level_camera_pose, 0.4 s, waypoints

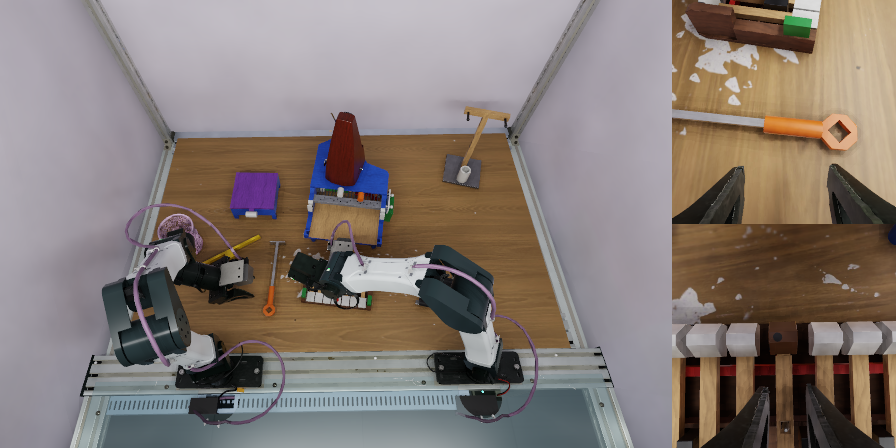R 4 926 378, 7 87 49, 99 -1 -13, 19. L -223 902 336, 71 70 5, 7 0 -100, 43. Camera 968, -1 87 50, 100 1 0
R501731344507587549599499487019 L444726334571570505507500400043

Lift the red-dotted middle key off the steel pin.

R500735345506587549599500488018 L444726334571570505507500400044
